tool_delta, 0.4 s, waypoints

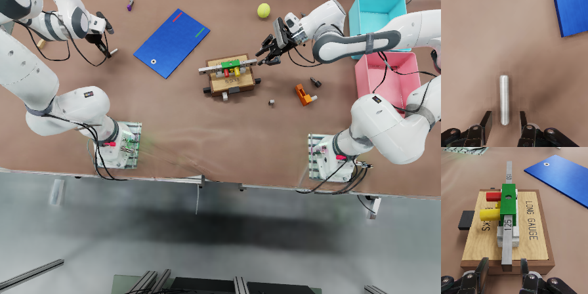R 183 897 616, -70 71 -11, -17 -1 99, 41. L -589 1010 723, 1 100 -1, 61 -2 -79, 35. Camera 1035, 0 98 22, 100 0 0

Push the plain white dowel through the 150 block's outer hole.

R500500500500500500499 L500499510502501500501
